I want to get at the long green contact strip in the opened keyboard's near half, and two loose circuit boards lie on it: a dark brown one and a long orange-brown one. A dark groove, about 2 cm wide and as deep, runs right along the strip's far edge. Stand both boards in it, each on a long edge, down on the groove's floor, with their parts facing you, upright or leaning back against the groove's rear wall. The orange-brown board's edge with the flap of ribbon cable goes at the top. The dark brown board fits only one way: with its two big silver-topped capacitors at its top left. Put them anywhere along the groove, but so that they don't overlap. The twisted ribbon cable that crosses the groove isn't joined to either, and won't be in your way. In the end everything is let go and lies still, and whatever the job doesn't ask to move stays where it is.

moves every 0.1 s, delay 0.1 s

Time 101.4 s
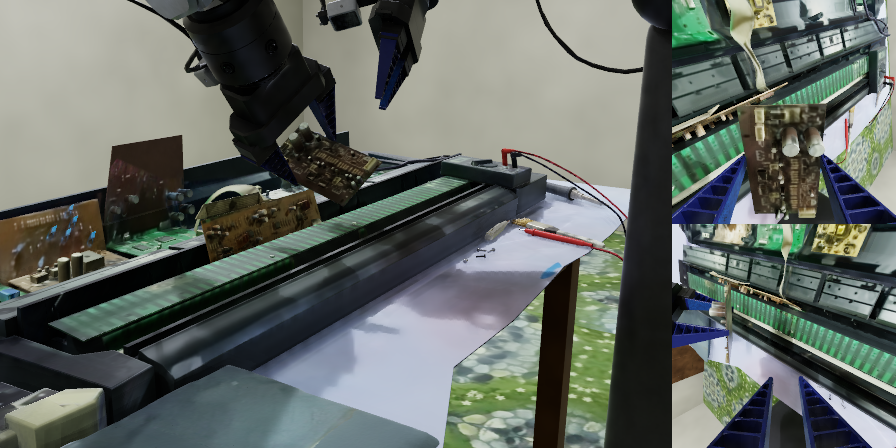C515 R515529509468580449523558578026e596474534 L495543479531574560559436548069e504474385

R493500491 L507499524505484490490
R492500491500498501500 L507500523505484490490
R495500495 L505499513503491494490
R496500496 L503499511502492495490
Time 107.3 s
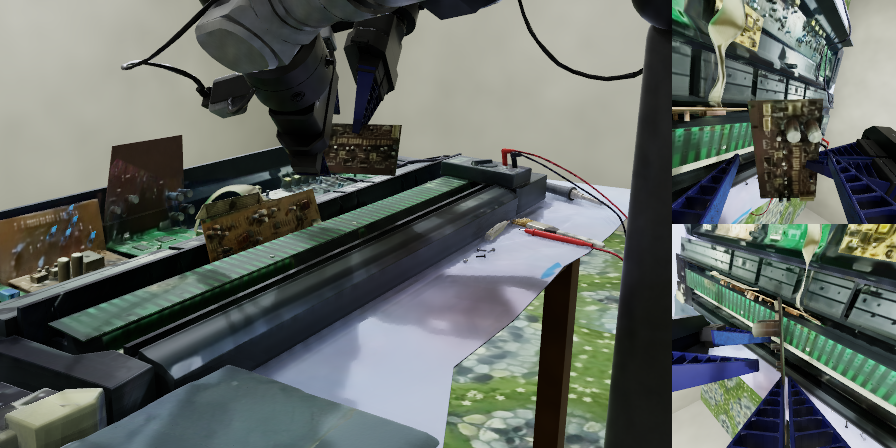C515 R507538499470580448517558579006e588476528 L499539493519557580513418556084e517483383

R503499511509484503495 L492495483
R504500511509484503495 L492498486
R504500511509484503495 L493500488
R504501511509485502495 L493501487
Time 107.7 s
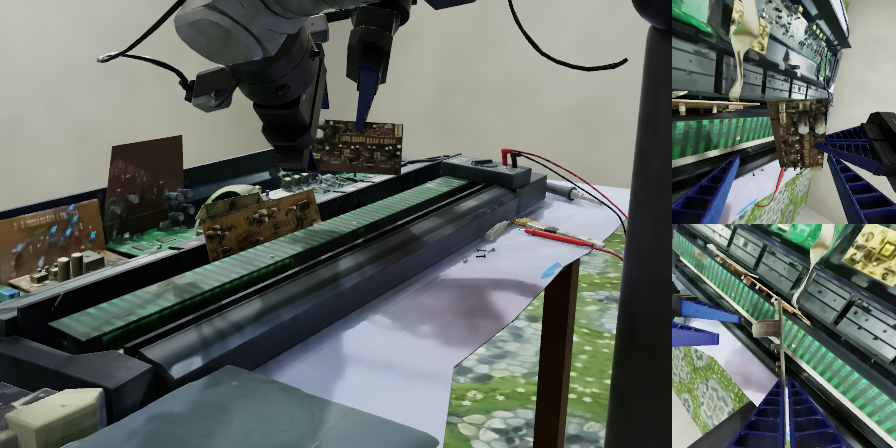C515 R508537503477585452495549587006e584472530 L496537486519557580513418555084e516481378

R503501511509485503495 L492502487
R503500511509484503495 L492502487
R504500511509484503495 L492501487
R503499511509484503495 L492501487
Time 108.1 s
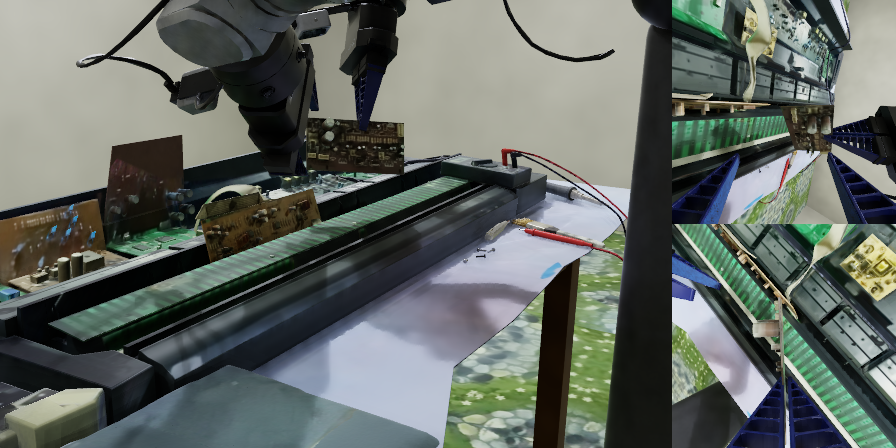C515 R509538507484589458473537589006e581469532 L493537481519557580513418555084e516480376

R504500512509484503495 L492501488
R503500511509484503495 L493502487
R504500511509484503495 L493502487
R503499510508484503495 L492502487
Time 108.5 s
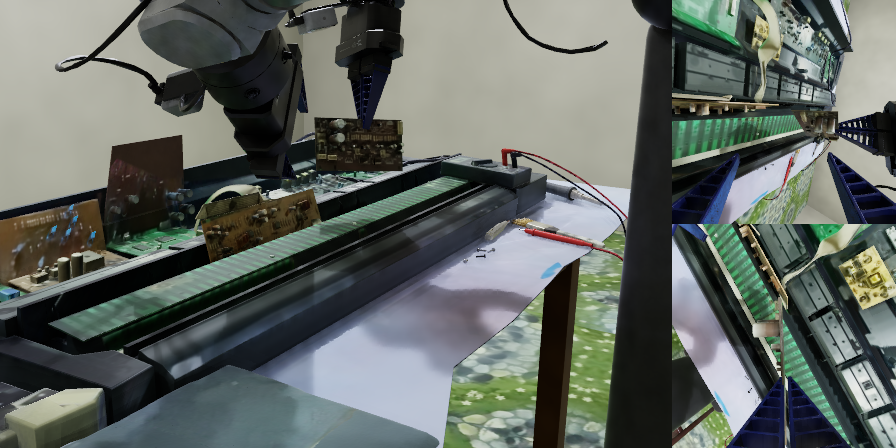C515 R510538511488593467451524584006e580467533 L490537476519557580513418555084e516479374

R503501511508484503495 L492501488
R503502511509484503495 L492501487
R503506510509484503495 L493501487
R502508509508486503495 L493502489
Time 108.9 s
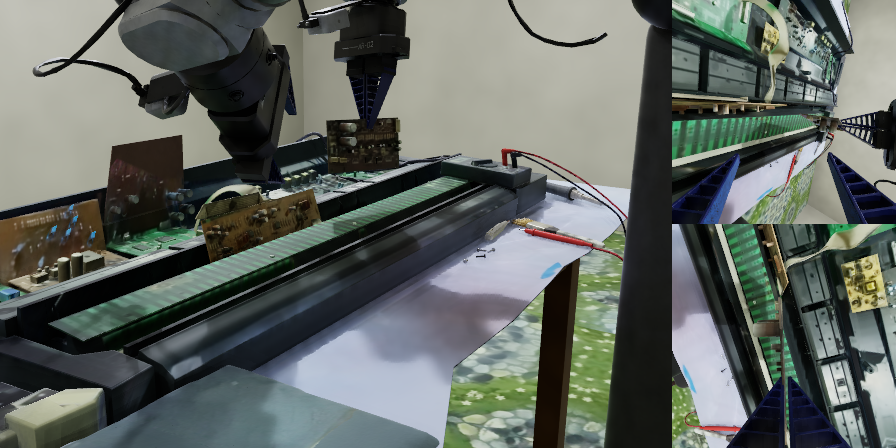C515 R512539516490597477430510570006e580465535 L486537471519557580513418555084e515477372

R503507507505491502495 L495502492
R502506505504493501495 L497501494
R502507504503494501495 L498500495
R502506503503495501495 L498501495
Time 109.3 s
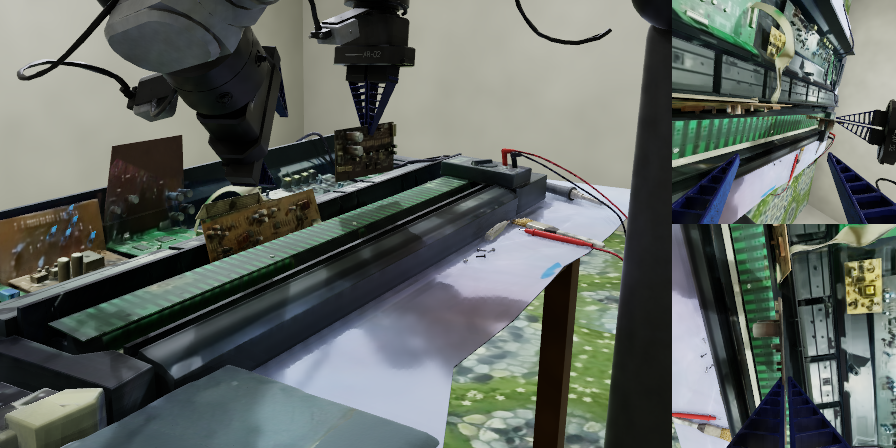C515 R512541518490598482422504563006e581465535 L484538469519557580513418555084e515477372

R502506504503496501495 L498501496
R503506503502495501495 L498501496
R503506503502495500495 L498501496
R502505503502497500495 L498501496
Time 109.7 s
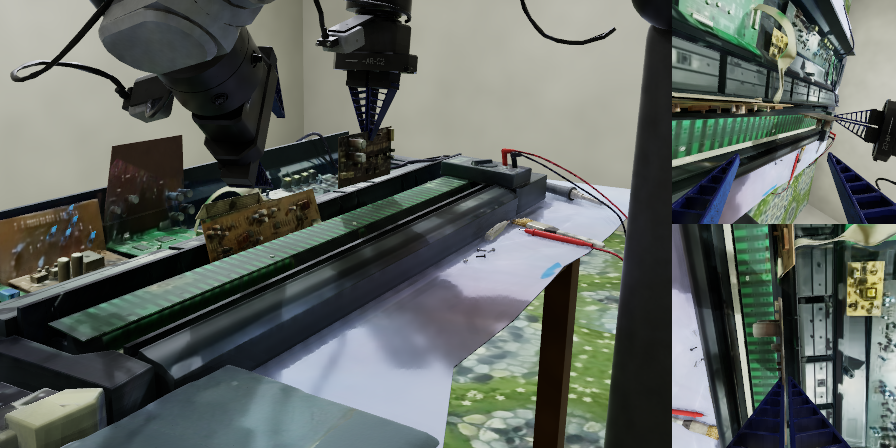C515 R512543519490598484418501557006e581466536 L484538467519557580513418555084e515477371

R501503502 L499501498
hold
hold
hold
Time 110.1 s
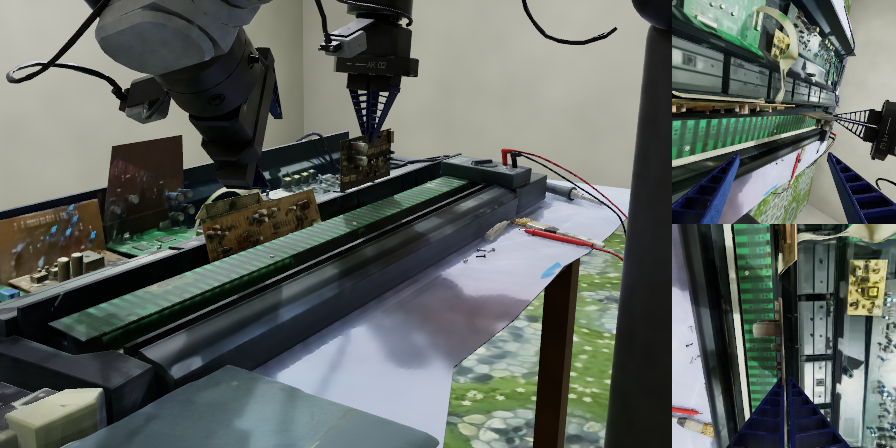C515 R512544520490598485417500556006e581466535 L483538467519557580513418556084e514476371

R501511500
R501518500
R502516499
R501513499
R500512499
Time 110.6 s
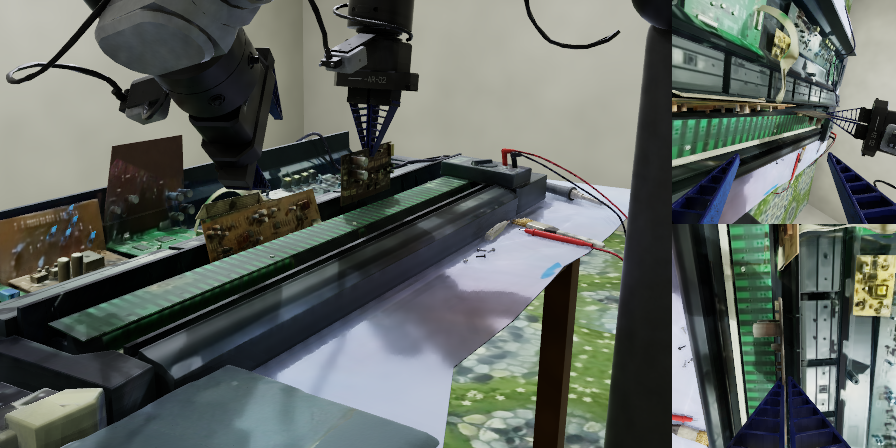C515 R512549520490598486417499556006e581467534 L483538467519557580513418556084e514476371

R502512499
R501510499
R501507499
R501506499
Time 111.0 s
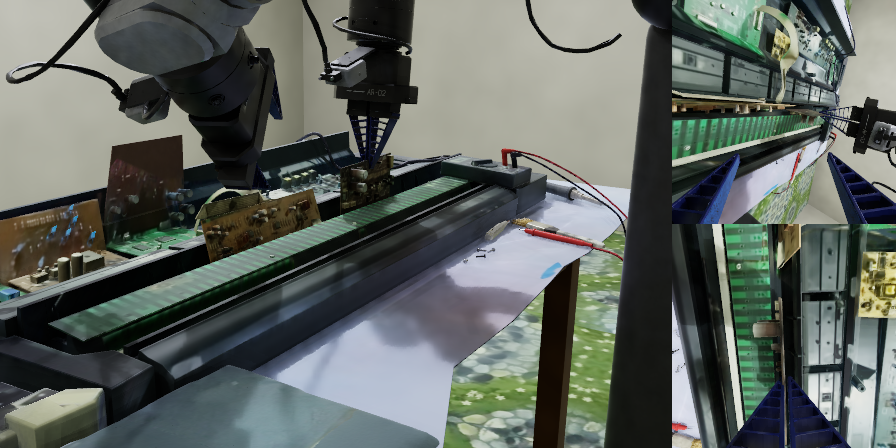C515 R512553520490598486417500556006e581468533 L483538467519557580513418556084e514476371

R501507500
R501508499
R501507499
R501504499
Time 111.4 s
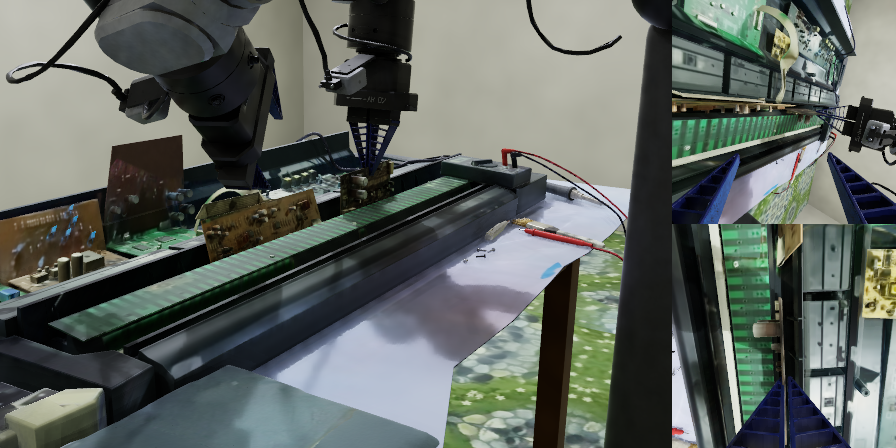C515 R512556520490598486417500556006e581469532 L483538467519557580513418556084e514476371

R501502500e499497503
Re499497503
hold
hold
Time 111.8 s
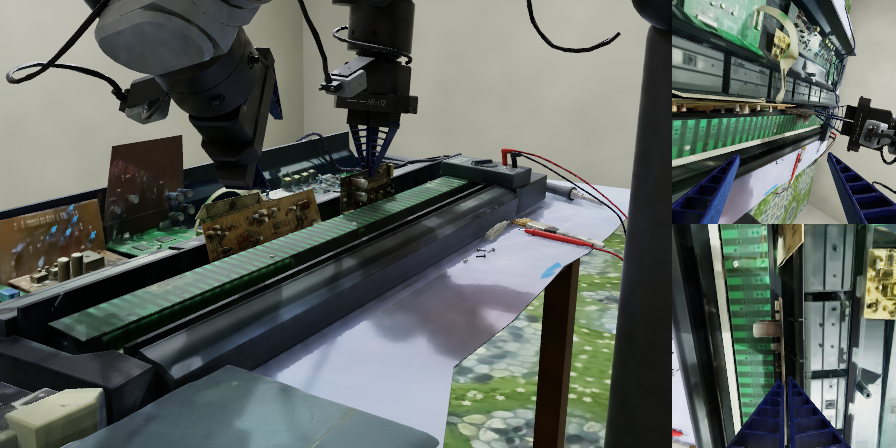C515 R512556519490598485417500556006e580468532 L483538467519557580513418556084e514476371

hold
R501501500500499500514
R501501500500499500507
R501500500500500500505
hold
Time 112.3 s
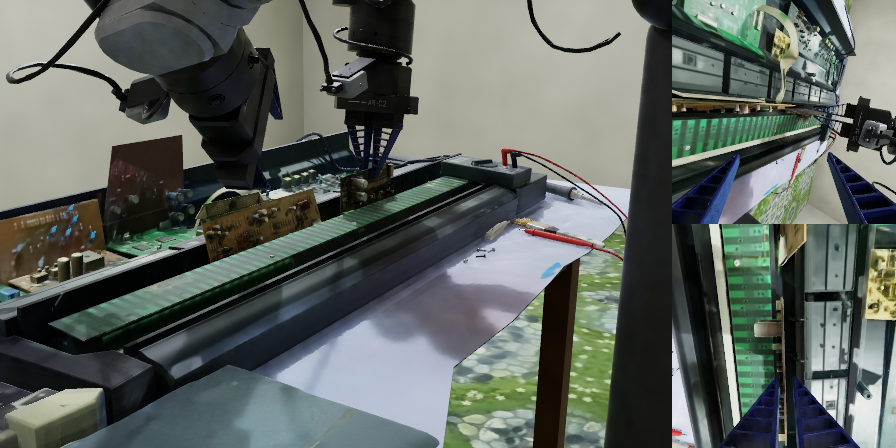C515 R513556519490598485417500555014e580468532 L483538467519557580513418556084e514476371

hold
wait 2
R496500502
R492500505
R487498507
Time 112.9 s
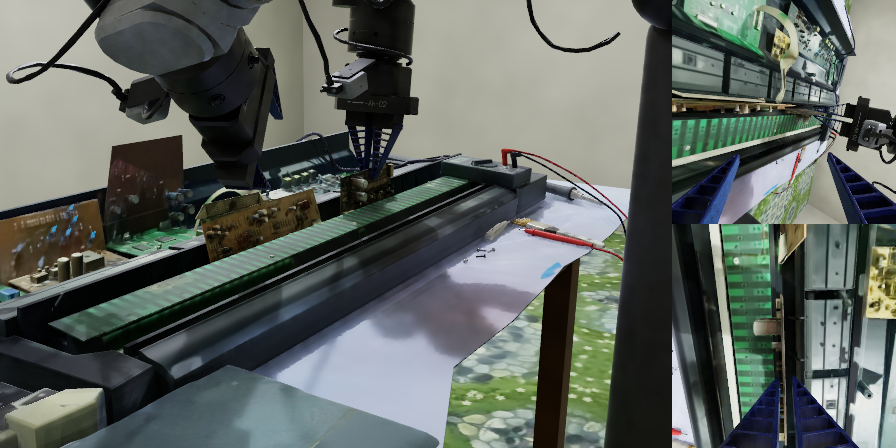C515 R512557520490598485417500555013e580468532 L483538467519557580513418556084e514476371

R486497507
R490493505
R494488502
R497481501
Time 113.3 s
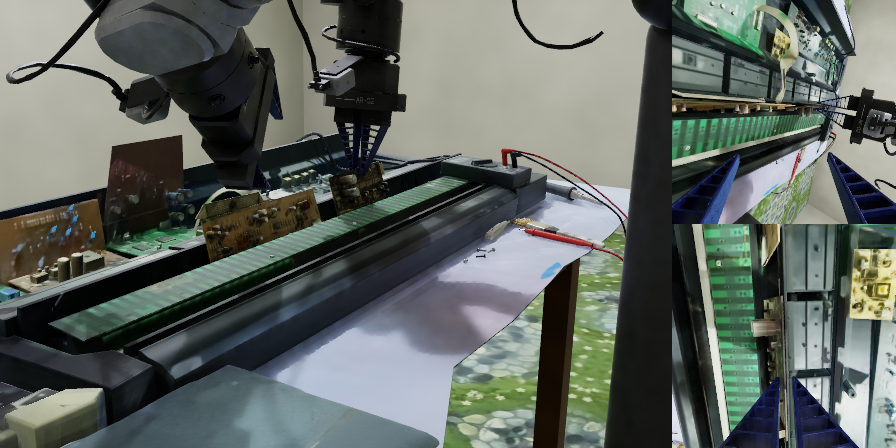C515 R509555522490598485417500555013e577466532 L483538467519557580513418556084e514476371

R497477501e500488511
R497485500e499491508
R498494501
hold
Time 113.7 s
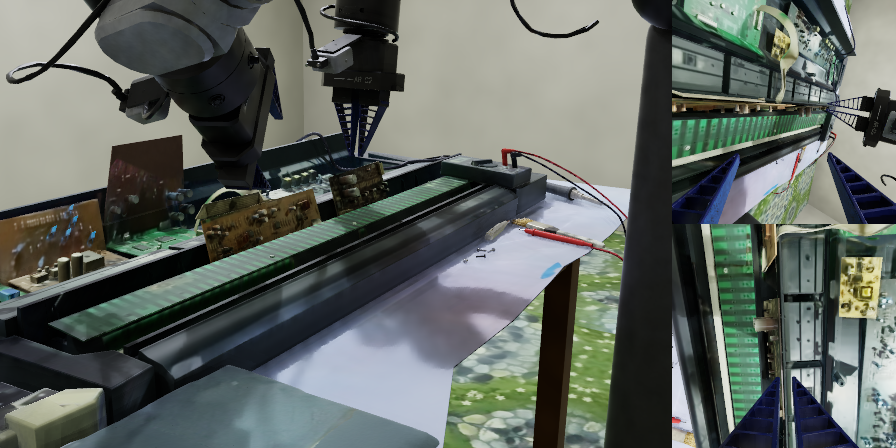C515 R508549522490598485417500555013e577463535 L483538467519557580513418556084e514476371

hold
hold
R509489498500500500540
R518479497500500500540
R522476495500499500540
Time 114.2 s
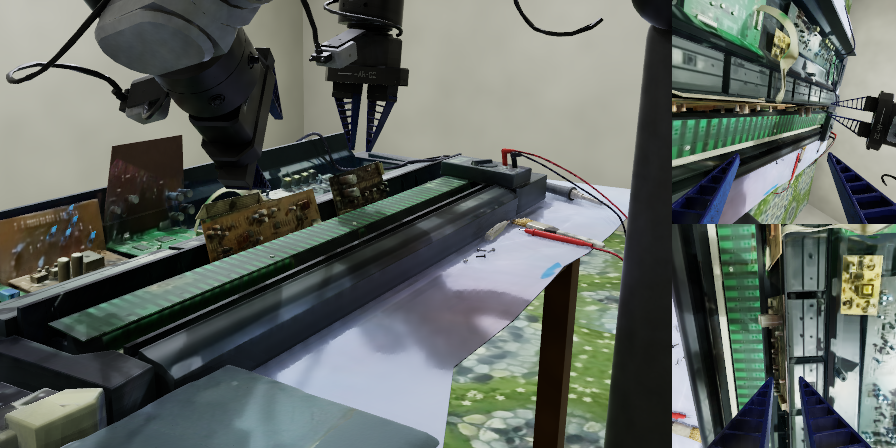C515 R512545522490598486417500556045e580463537 L483538467519557580513418556084e514476371

R522476494500499500524
R513486496500500500512
R504496498
hold
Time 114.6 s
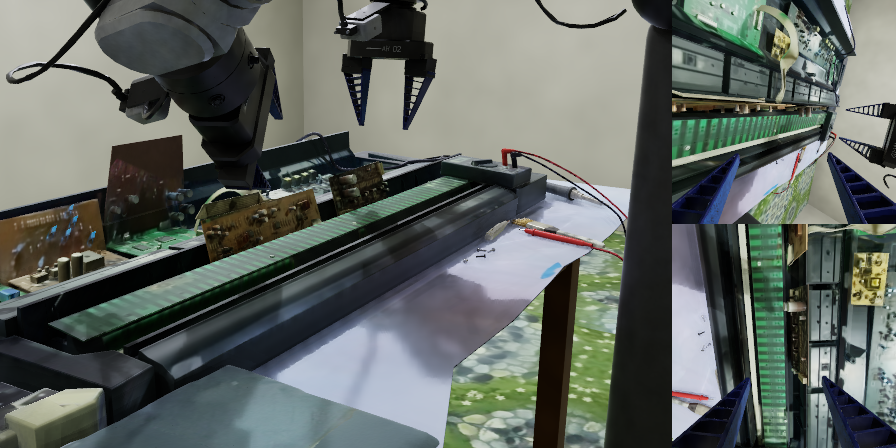C515 R517539521490599486417500555069e585462541 L483538467519557580513418556084e514476371

hold
hold
hold
hold
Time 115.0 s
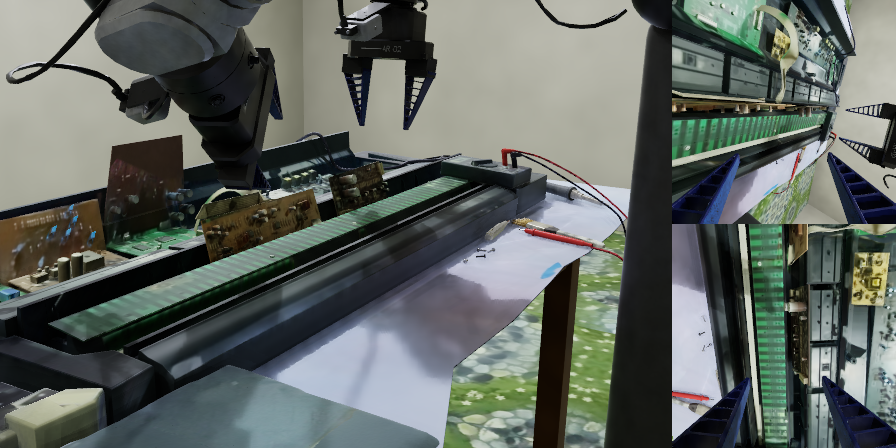C515 R517539521490599486417500556069e585462541 L483538467519557580513418556084e514476371

hold
hold
hold
hold
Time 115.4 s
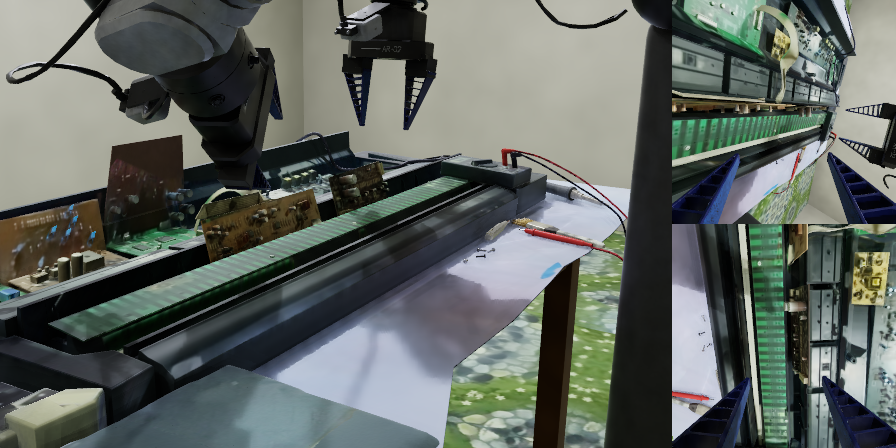C515 R517539521490599486417500556069e585462541 L483538467519557580513418556084e514476371

hold
hold
hold
hold
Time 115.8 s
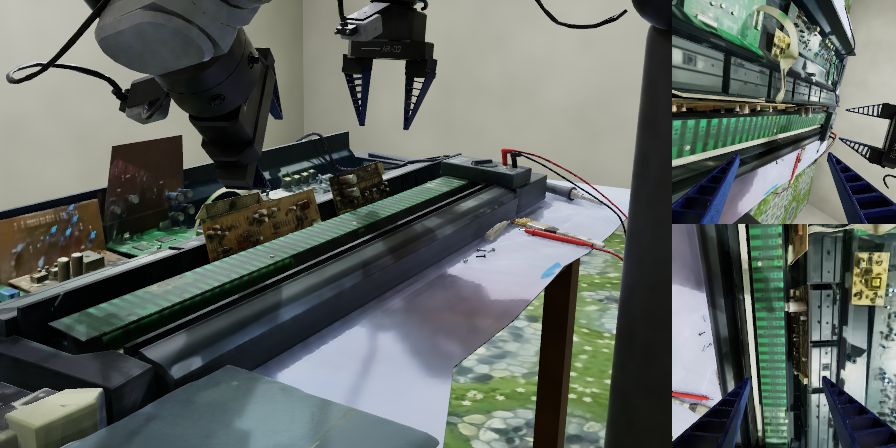C515 R517539521490599486417500556069e585462541 L483538467519557580513418556084e514476371

done
